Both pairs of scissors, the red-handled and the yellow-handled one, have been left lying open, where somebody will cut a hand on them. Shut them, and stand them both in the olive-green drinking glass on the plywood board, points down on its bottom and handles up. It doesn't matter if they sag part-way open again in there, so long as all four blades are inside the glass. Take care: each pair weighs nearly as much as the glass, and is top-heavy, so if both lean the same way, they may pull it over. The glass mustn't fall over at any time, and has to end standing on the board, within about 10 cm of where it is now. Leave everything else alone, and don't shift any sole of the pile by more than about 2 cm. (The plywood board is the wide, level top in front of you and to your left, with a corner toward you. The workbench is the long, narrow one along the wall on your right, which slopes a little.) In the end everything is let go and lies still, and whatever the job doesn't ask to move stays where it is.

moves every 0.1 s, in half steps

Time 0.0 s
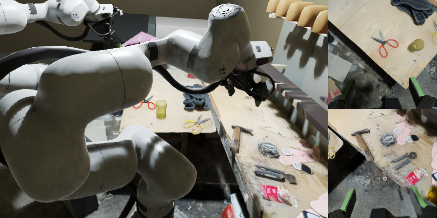C534 R568611425537587533570497429085e450570330 L443614553534588534571500429086e348570437

R493522523 L510520508500496500500
R486544546497500503500 L520540514500490500500
R474578584496502505492 L537572525500484500500
R467604614497502507492 L551596535500478500500
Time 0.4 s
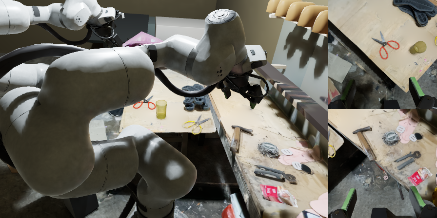C534 R565618430536588531571496429080e453567332 L445620555533587536573501432086e350567438

R464620632496502509489 L558612538500474500500
R464626636496502511495 L559618540497470501500
R465626639496504511491 L560620538497470501500
R467626640496504511495 L558620538498470499500
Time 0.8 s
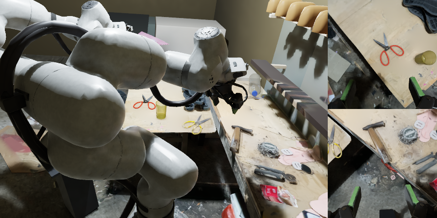C534 R559636449533590528571497429069e463556342 L453637560527587541582502442086e362557445

R466628641496504511492 L558622538498470499500
R466628643495504513500 L557626535498470499500
R466626648495504513491 L554628532496470499494
R469624651495504513495 L554628532496470499494
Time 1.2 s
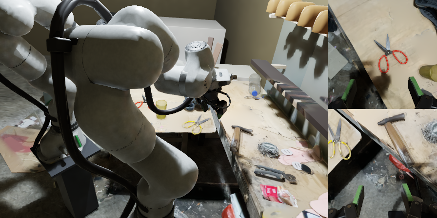C534 R552655467529592525570497429059e477545362 L459655564521587545589502455082e382547456

R474626651495504513491 L553630529497470497495
R475628651495504513495 L557628529497470497500
R475630653497504514492 L559626525498470495500
R473630657499504514495 L560628523498468493500e686534583
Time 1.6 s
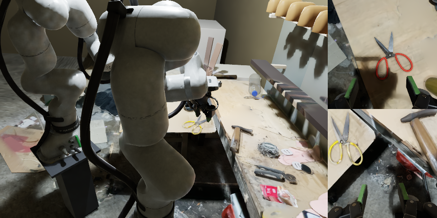C534 R546673485526594520570495429049e496544386 L463672567514587547594503467079e405545467

R470630660500504517492 L559636519498466493500e694556569
R469632662500506517495 L556652515500462494500e705580558
R473624646497506514493 L549660511500460496500e704592549
R477614631494506510500 L542670508500458496500e702606544
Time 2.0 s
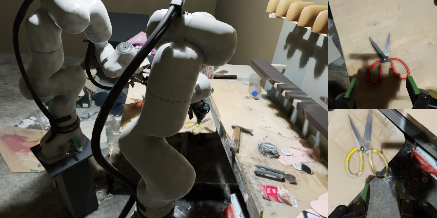C534 R540691504519596519570501429041e519553405 L470682569512587548597500475079e421549473

R486590602493506506500 L530662505501462498500e684606535
R494566581495506502500 L519652505500464500500e663604527
R505536553 L509624505501472503500e632588519
R512514530498504495500 L503588510503480503500e595568509
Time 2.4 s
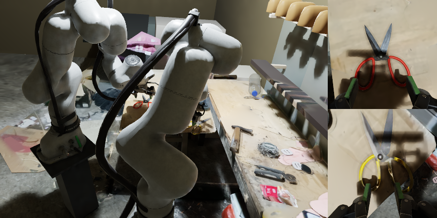C534 R537702515515597517569502428039e527563417 L472698567507588547599499487079e436557477

R515500517498504493500 L502546516506488502500
R516494508498502493500 L509516516506494500500
R514492503498502493500 L511504515505496498500
R512492502498502495500 L512502513505496498500
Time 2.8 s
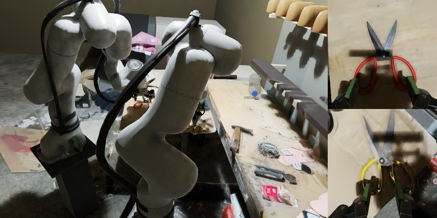C534 R538702516516597517569502428039e527564418 L471702568504588548599501490079e441561478

R510494502 L511502511505496498500
R506494500 L509504510
R503496499 L506504507
L502504505
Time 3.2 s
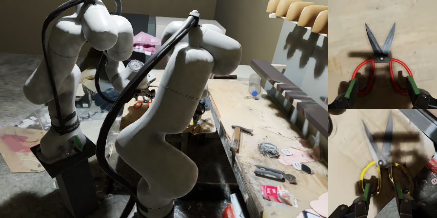C534 R539701517517597517569500427039e527564418 L473702569504587550600500491079e443562477

hold
hold
hold
hold
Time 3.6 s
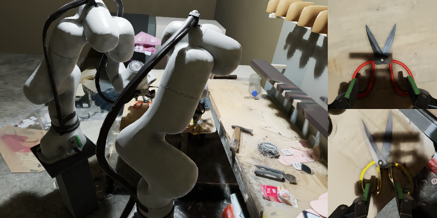C534 R539701517517597517569500427039e527564419 L473702570504586551600501492079e444564477

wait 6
R505514498500502500500 L499514497
R510530495500506500500 L498532495
R513544501 L497550497
R508554507 L496562500
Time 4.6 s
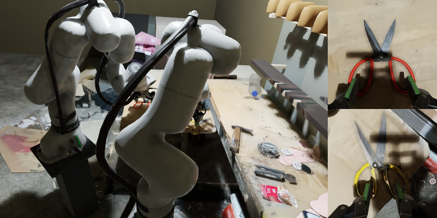C534 R541703515519597515567498426039e527565419 L473706568505587549600499491079e445565479

R502552516 L496556505
R501548526 L499548508
R501540530505500504500 L501536509
R499534530507500505500 L503526508
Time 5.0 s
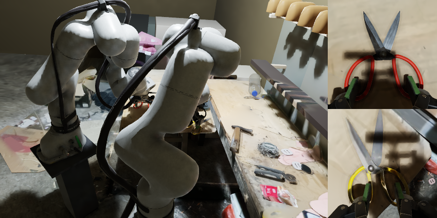C534 R542707515520597514566497425039e527567421 L472712568504587549600500492079e450569481

R498528527507500505500 L504518506
R494522526506498507500 L504512506
R493520523504498506500 L504508506
R491518522504498506500 L502508505
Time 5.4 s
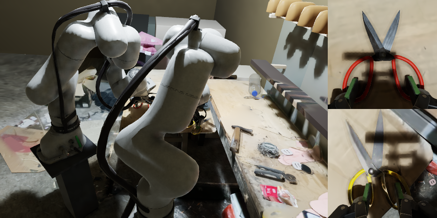C534 R543708516520597514566497425039e528568422 L472713569504587550600500492079e451570481

R492518521504498506500 L501508503
R493518519504498506500 L501508503
R496514511 L500510500
R498510506 L498510499
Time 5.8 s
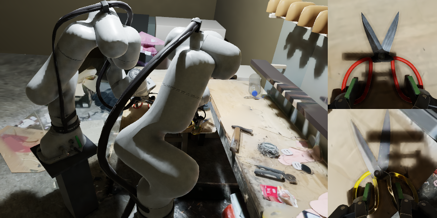C534 R542710518518597516566500425039e529570424 L473713569505586550600499492079e451571481

L498510499
L498510499
R500504496 L498510499
R500504496 L498510499
R500502496 L498510499
R500502496 L498510499
R500502496 L498510499
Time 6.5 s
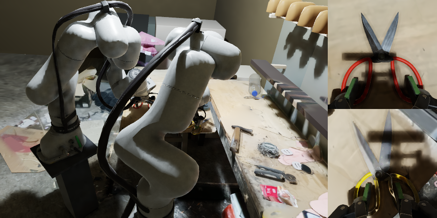C534 R542710519518597516566500425039e529570424 L473712569505586550600499491079e451571481

R500502496 L498510499
R500502496 L496510499
R500502496 L496510499
R500502496 L498502499
R501500496 L498494499
R500500496500500500494 L496490499499500502488
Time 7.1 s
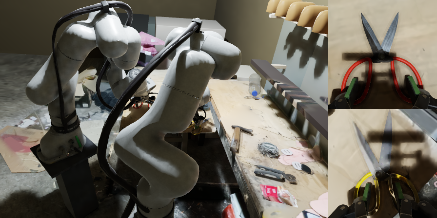C534 R542710519518597516567500426039e529570424 L473712569505586550600499491078e451571481

R500498496500500500494 L496488499499500502488
R500500496500500500487 L497488497499500502472
R497500497500500500491 L494486487497500503481
R500500500500500500494 L500500500500500500482
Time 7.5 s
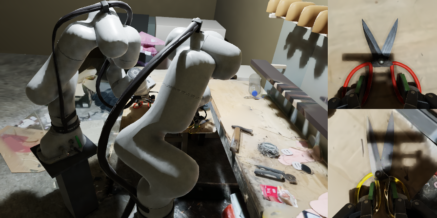C534 R543710519518597517567500426024e529570424 L473711571506585552600498492053e451571481

R500500500 L500500500500500500491
L500504496
L500504496
L500504496
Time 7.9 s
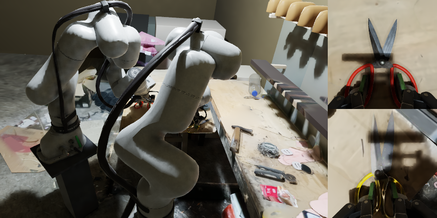C534 R543710519518597517567500426024e529570424 L473711572506585552600498492048e451571481

L499504487496500505500
R499500497 L499504480493502506500
R499502497498502499494 L498502473493502506500
R498502499498502499494 L497502469493502506500
R499500497498502499491 L498500467493502506491
R499496497 L498500467493502506491
